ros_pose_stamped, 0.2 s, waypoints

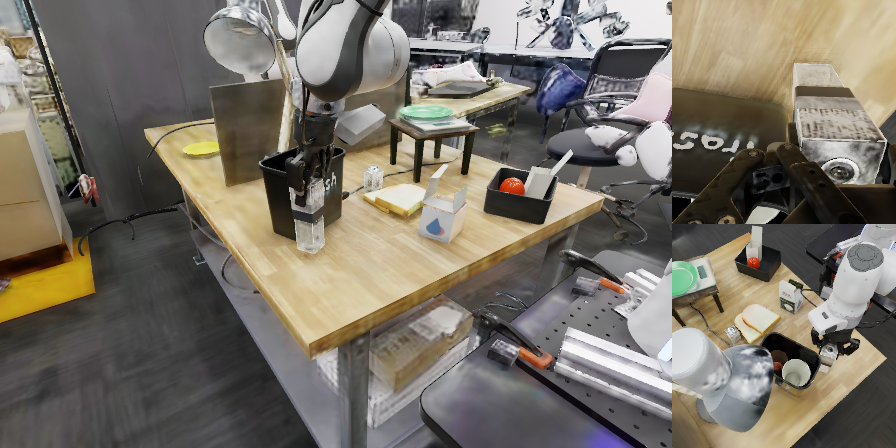R 556 223 138, 14 8 -99, -46 89 1, 49. Camera -19 564 447, 71 -50 -49, -59 -81 -2
pose: {position: {x: 0.5555, y: 0.2230, z: 0.1378}, orientation: {x: -0.233, y: 0.969, z: 0.022, w: 0.077}}
gripper: {position: 0.0491}

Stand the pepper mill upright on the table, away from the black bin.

pose: {position: {x: 0.5398, y: 0.2127, z: 0.1645}, orientation: {x: -0.209, y: 0.975, z: 0.018, w: 0.075}}
gripper: {position: 0.0090}
